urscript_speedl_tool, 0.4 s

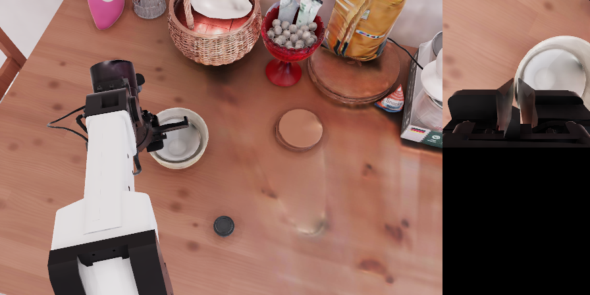R -133 686 360, 5 94 34, 98 -12 18, 4. Camera 766, 0 89 45, 100 0 0

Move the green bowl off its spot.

speedl(in_tool([0.010, 0.040, 0.021, -0.02, 0.00, 0.09]), a=5)
rq_move(255)
